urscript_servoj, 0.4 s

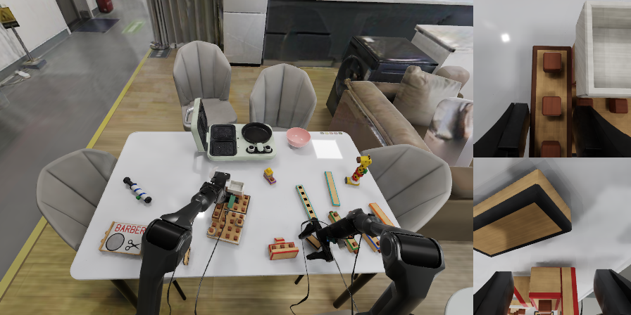R joints -12 104 -48 46 59 42, 268 -209 34, -4 61 -79, -100 -9 -1, 59. L joints -25 120 -84 3 27 -8, 477 104 51, 49 -15 -86, -28 -96 0, 31. Camera -74 79 875, 69 -4 -73, -3 -100 2
servoj([-0.2172, 1.8137, -0.8369, 0.7959, 1.0242, 0.7266]) # right
rq_move(75) # right
servoj([-0.4335, 2.0929, -1.4721, 0.0484, 0.4790, -0.1372]) # left
rq_move(162) # left

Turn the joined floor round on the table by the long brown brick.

rq_move(76) # right
servoj([-0.4055, 2.0961, -1.4702, -0.1332, 0.4618, 0.1411]) # left
rq_move(203) # left
